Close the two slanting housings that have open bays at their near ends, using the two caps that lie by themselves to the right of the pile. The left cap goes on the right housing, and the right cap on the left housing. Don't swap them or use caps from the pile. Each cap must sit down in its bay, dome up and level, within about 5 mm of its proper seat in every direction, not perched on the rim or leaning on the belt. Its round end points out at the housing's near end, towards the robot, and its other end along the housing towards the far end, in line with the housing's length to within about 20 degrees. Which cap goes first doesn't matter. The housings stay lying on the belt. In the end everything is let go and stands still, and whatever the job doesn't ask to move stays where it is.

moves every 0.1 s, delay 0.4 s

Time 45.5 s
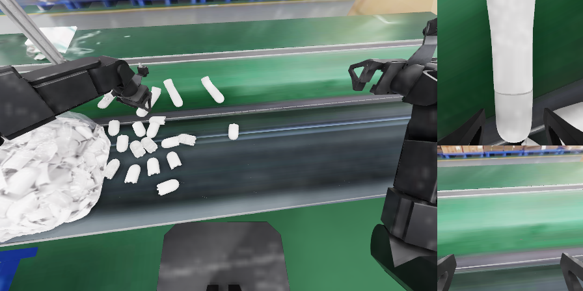C561 R598568347496538593600500504099e606597239 L430619355503599511595500469056e395542285

L532470497504501498505
L539480494505499498500
L541487492504499498500
L547490491504501498500
L547494490504500498500
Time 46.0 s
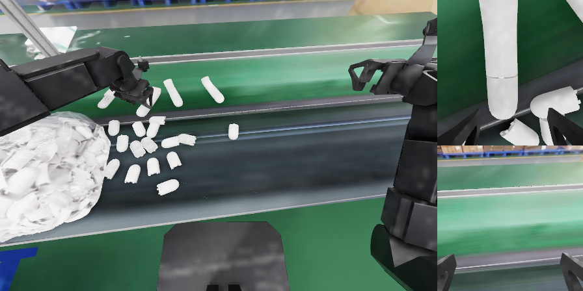C561 R598568347496538593600500504099e606597239 L434611353502600509596501471064e395540285

L546497487503500498500
L531498490e511500509
L531497491502501498500e512498510
L532497491502498500500
L541492492504499499500
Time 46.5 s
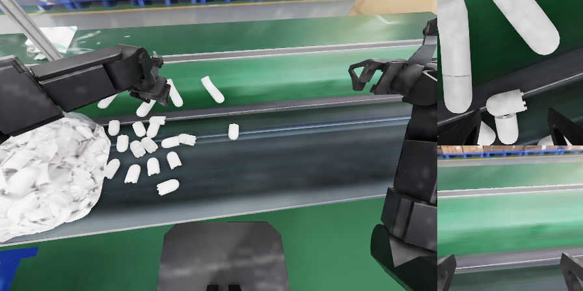C561 R598568347496538593600500504099e606597239 L451608350501599515598502478064e399542288

L536492494503503498500
L531495492503502498500
L530497492503498500500
L539498488503499499500
L536498488501502498500
